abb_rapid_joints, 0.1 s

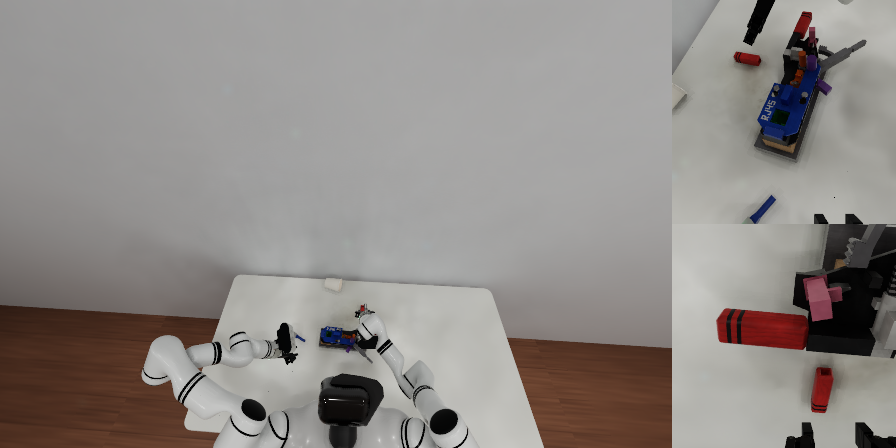R joints 48 128 -100 -66 -2 73 221, 480 -86 103, 54 -3 -84, -2 100 -4, 39. L joints -41 -41 157 123 107 26 192, 273 203 183, 27 -29 -92, -94 -28 -19, 20. Camera -51 22 1338, 66 3 -75, 4 -100 0
T_ROB_R: MoveAbsJ [48.4,128.5,-99.9,-66.0,-2.4,73.3,220.6], vmax, fine, tool0;
T_ROB_R: g_MoveTo 38.7;
T_ROB_L: MoveAbsJ [-40.6,-41.0,157.0,122.5,107.3,26.0,192.3], vmax, fine, tool0;
T_ROB_L: g_MoveTo 20.5;

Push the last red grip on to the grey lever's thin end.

T_ROB_R: MoveAbsJ [55.0,125.4,-102.9,-58.4,3.3,71.6,226.9], vmax, fine, tool0;
T_ROB_R: g_MoveTo 39.7;
T_ROB_L: MoveAbsJ [-40.5,-40.9,157.0,122.5,107.1,25.9,192.4], vmax, fine, tool0;
T_ROB_L: g_MoveTo 19.9;
